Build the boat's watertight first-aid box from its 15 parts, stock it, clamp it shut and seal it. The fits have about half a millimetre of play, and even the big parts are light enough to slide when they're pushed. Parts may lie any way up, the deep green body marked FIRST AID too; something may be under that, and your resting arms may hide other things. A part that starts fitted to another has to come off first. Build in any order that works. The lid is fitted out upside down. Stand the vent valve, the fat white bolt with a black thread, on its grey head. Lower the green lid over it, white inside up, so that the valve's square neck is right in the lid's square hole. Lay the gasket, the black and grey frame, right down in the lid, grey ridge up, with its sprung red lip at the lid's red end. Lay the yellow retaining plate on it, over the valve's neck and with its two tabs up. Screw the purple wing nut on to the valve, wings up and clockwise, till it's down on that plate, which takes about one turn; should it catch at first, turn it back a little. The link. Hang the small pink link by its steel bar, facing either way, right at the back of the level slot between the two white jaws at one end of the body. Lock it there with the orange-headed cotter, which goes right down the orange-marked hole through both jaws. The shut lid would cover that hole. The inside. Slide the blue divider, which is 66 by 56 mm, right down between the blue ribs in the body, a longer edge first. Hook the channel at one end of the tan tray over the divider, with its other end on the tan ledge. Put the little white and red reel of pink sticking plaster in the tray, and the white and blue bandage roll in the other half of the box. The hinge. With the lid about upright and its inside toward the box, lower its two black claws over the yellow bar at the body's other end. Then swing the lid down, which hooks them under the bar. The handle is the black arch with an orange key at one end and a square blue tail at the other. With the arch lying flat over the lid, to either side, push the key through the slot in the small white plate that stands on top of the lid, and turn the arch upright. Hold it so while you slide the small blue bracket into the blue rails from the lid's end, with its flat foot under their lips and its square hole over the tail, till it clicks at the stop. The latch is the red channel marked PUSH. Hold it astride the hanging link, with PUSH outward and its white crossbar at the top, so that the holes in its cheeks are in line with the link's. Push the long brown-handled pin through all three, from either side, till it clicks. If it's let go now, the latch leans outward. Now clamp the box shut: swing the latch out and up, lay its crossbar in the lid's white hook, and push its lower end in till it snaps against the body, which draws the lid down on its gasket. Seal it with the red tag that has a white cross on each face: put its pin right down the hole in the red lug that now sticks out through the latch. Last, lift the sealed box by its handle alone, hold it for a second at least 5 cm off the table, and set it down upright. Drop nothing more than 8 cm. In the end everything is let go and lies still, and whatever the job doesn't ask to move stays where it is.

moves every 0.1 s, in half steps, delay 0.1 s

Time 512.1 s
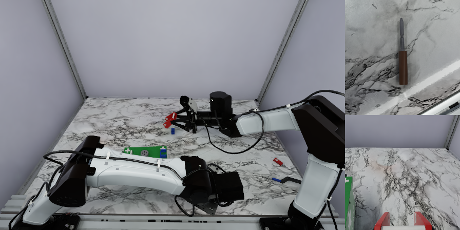C541 R503618378404520521519487597037 L529650314522592532586498448032

L507510508509496500500
L506510510509496500500
L504510511509496500500
L505508509508496502500
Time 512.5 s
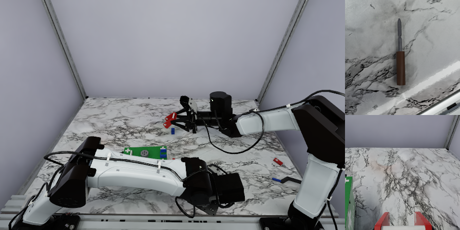C541 R503618378404520521519487597037 L530650314522592533586498449032

L504504506506498501500
hold
hold
hold
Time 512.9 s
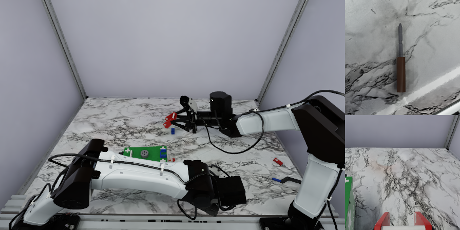C541 R503618378404520521519487597037 L531651315522591536586499450032

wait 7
L503514504
L511528510499500497500
L511528510
L513538511
L507548512
